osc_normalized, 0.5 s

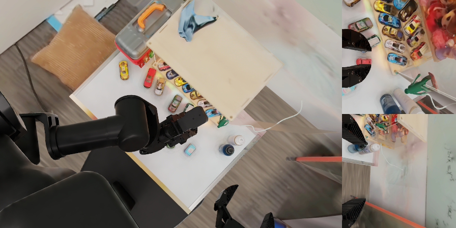R 269 -227 257, 81 11 -58, 15 -99 2, 105. L 290 35 81, 45 -11 -88, -24 -97 0, 28. Camera 208 26 1097, 6 7 -100, 74 -67 -1

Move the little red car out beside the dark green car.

[0.000, 0.000, 0.000, 0.000, 0.000, 0.000, -1.00, 0.004, -0.066, -0.084, 0.010, 0.032, -0.013, 0.49]
